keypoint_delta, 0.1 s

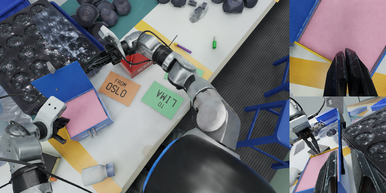R -171 523 275, -87 0 -48, -45 39 80, 15. L -251 581 105, 24 88 40, 86 -1 -51, 0. Camera 690, 0 95 31, 100 0 0

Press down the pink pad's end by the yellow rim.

R500500500502498496498502504 L500506501500500501500500501
